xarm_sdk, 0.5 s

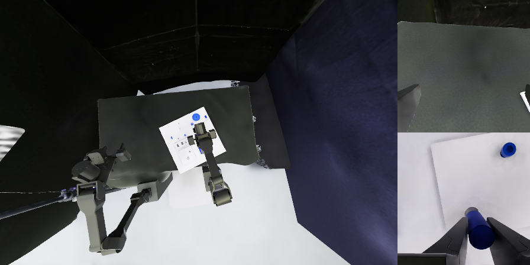R 347 -213 72, 25 3 -97, 10 -99 0, 12. L 354 251 291, 78 1 -63, 1 -100 -1, 86. Camera 295 -185 918, 9 -2 -100, -17 -98 0
right.set_servo_cartesian([346.6, -213.1, 72.0, -179.8, -14.6, 5.7])
right.set_gripper_position(123)
left.set_servo_cartesian([354.5, 250.7, 290.6, -179.4, -50.9, 0.1])
left.set_gripper_position(850)

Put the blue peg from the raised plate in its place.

right.set_servo_cartesian([306.0, -180.2, 92.2, -179.9, -14.7, 14.0])
right.set_gripper_position(0)
left.set_servo_cartesian([354.5, 250.7, 290.7, -179.3, -51.0, 0.0])
